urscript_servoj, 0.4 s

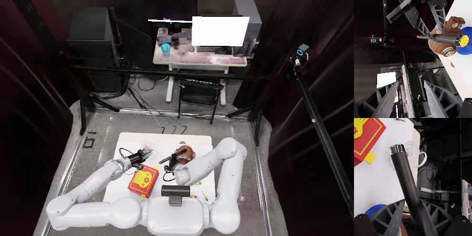R joints 10 -75 -47 -124 73 34 -51, 368 60 282, 67 40 -63, 67 5 74, 20. L joints -6 4 41 -119 29 -19 14, 381 175 368, 59 -75 -30, -21 22 -95, 36. Camera -105 -16 1518, 54 3 -84, 4 -100 -1
servoj([0.1784, -1.3114, -0.8287, -2.1564, 1.2764, 0.5869, -0.8935]) # right
rq_move(189) # right
servoj([-0.1075, 0.0731, 0.7148, -2.0761, 0.4993, -0.3384, 0.2403]) # left
rq_move(137) # left

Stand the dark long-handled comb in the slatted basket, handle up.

servoj([0.2512, -1.2938, -0.8836, -2.1638, 1.1398, 0.4949, -0.7686]) # right
rq_move(255) # right
servoj([-0.0873, 0.0771, 0.7352, -2.0571, 0.4818, -0.4458, 0.2754]) # left
rq_move(139) # left
